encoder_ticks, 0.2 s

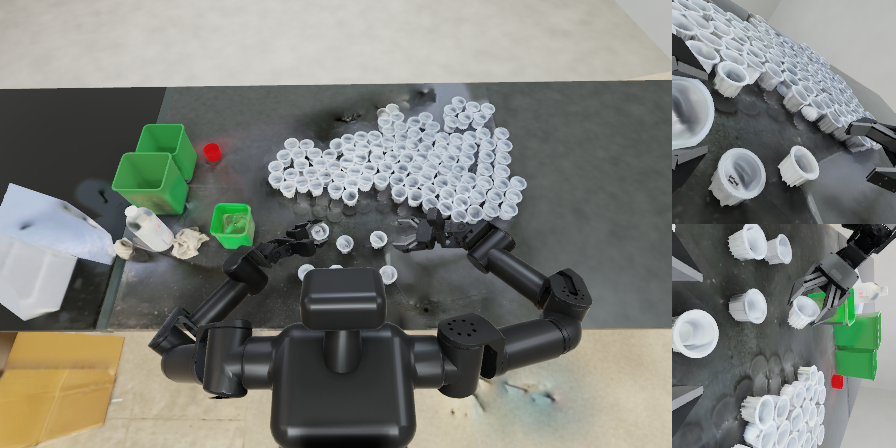R joints -49 -72 78 -101 -54 -6 38, 430 -184 113, 24 87 -42, 96 -27 0, 81. L joints -7 45 -32 -120 -10 14 -28, 448 64 102, 55 -72 -42, -75 -20 -63, 53. Camera -91 0 1195, 46 1 -89, 0 -100 -2
1491,1226,2935,897,1430,1976,2483,81,1965,2556,1679,684,1933,2210,1725,53

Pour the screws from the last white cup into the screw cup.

1491,1226,2935,897,1430,1976,2483,82,1924,2556,1631,689,1843,2188,1724,43
